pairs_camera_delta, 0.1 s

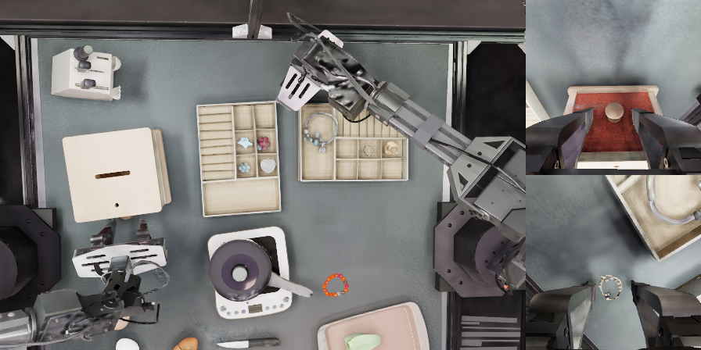R 67 -194 851, -6 -8 100, -56 83 4, 35. L -249 94 792, -13 -50 86, -99 13 -8, 42. Camera 868, 7 7 -99

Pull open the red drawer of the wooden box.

R: position x=+1 y=+0 z=+2 rotation rx=-0.6 ry=-0.2 rz=-0.1 grip=+1 | L: position x=-3 y=-10 z=+10 rotation rx=-0.1 ry=+0.0 rz=-0.6 grip=+1
